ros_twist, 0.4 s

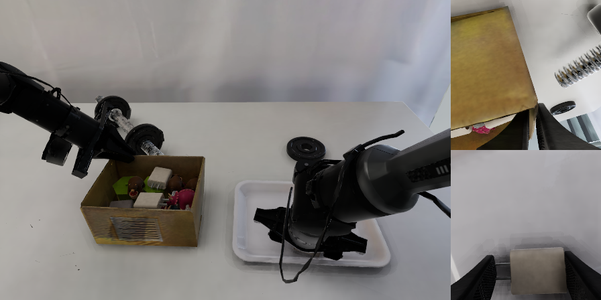R 313 -148 24, 44 -17 -88, -37 -93 -1, 58. L 458 183 95, 17 -66 -73, 96 -5 27, 6. Camera -8 -16 457, 80 1 -60, 0 -100 -1

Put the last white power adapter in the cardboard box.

right_twist: {linear: {x: 0.000, y: 0.000, z: 0.001}, angular: {x: 0.00, y: 0.00, z: 0.00}}
right_gripper: {position: 0.054}
left_twist: {linear: {x: 0.000, y: 0.000, z: 0.000}, angular: {x: 0.00, y: 0.00, z: 0.00}}
left_gripper: {position: 0.001}
